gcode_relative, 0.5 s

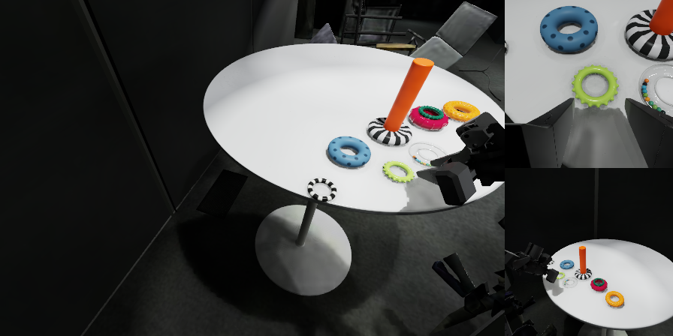R 424 66 55, 70 11 -70, 16 -99 0, 47. Camera 275 527 407, 63 -29 -72, -43 -90 -1

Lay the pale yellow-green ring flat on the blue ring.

G91 G1 X9.6 Y3.4 Z-9.9 A0.1 B0.1 C-2.8 S79.9
